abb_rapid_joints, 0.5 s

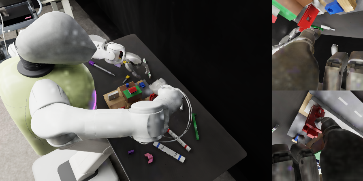R joints 103 -30 -46 75 -118 -37 25, 499 -86 119, 27 23 -93, -18 -94 -29, 37, tips -44 -69 201, -40 -114 200, -20 -74 103, 1 -77 96, 20 -84 87. L joints 44 -46 32 93 -98 6 -11, 503 72 130, 13 -62 -77, 99 6 12, 38, tips -48 69 201, -45 116 201, -20 74 102, 0 76 96, 18 82 86. Camera 68 -598 1023, 30 52 -80, 86 -50 0
T_ROB_R: MoveAbsJ [103.3,-30.2,-45.8,74.8,-118.0,-36.5,25.0], vmax, fine, tool0;
T_ROB_R: g_MoveTo 36.6;
T_ROB_R: Set_thumb [-44.0,-69.3,201.3];
T_ROB_R: Set_index [-39.9,-113.7,199.7];
T_ROB_R: Set_middle [-19.7,-74.3,102.9];
T_ROB_R: Set_ring [0.9,-77.1,96.3];
T_ROB_R: Set_little [20.2,-84.0,86.6];
T_ROB_L: MoveAbsJ [44.5,-45.7,32.0,93.2,-98.4,5.7,-10.7], vmax, fine, tool0;
T_ROB_L: g_MoveTo 38.3;
T_ROB_L: Set_thumb [-47.8,69.1,200.8];
T_ROB_L: Set_index [-45.0,116.3,200.8];
T_ROB_L: Set_middle [-19.6,73.8,101.7];
T_ROB_L: Set_ring [0.2,75.8,96.3];
T_ROB_L: Set_little [17.6,81.9,86.2];

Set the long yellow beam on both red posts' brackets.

T_ROB_R: MoveAbsJ [103.4,-30.2,-45.9,74.8,-118.0,-36.6,24.9], vmax, fine, tool0;
T_ROB_R: g_MoveTo 39.5;
T_ROB_R: Set_thumb [-43.8,-69.7,201.2];
T_ROB_R: Set_index [-39.7,-113.2,199.5];
T_ROB_L: MoveAbsJ [43.4,-46.0,35.3,91.6,-104.6,12.1,-11.2], vmax, fine, tool0;
T_ROB_L: g_MoveTo 40.5;
T_ROB_L: Set_thumb [-47.5,69.8,200.6];
